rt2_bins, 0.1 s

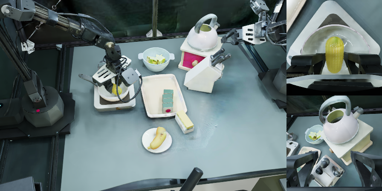R 104 -218 197, 65 50 -57, 34 -86 -37, 62. L 58 217 59, 0 -1 -100, -64 77 -1, 31. Camera -663 212 786, 67 -10 -73, -14 -99 0

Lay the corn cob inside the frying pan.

0 128 128 128 128 128 128 0 128 128 128 128 128 128 255
